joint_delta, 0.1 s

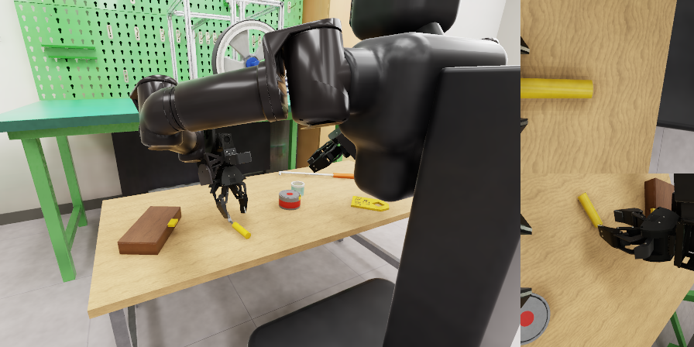R joints -61 -61 72 -147 -98 44 -34, 300 -13 -131, 38 64 -67, 86 -50 0, 44. L joints -73 51 -98 -83 1 -49 -82, 355 235 -266, -38 -6 -92, -16 99 0, 52. Camera -348 493 120, 85 -42 -33, -44 -90 0

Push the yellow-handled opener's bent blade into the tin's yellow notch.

R500500500500500500500499 L506495499511494493506501
